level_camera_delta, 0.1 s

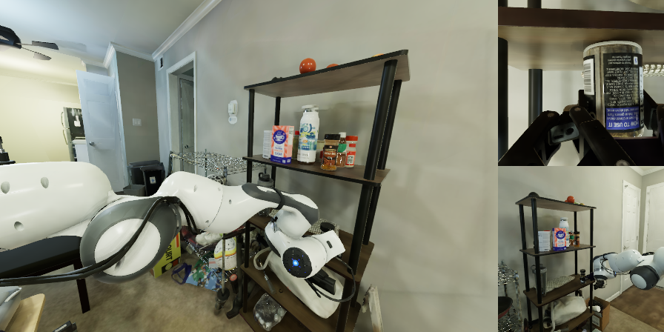R 331 421 593, 59 36 73, -78 0 63, 51. Camera 124, 1 20 98, 100 -5 0

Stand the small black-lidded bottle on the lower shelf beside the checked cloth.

R504511495501503500536
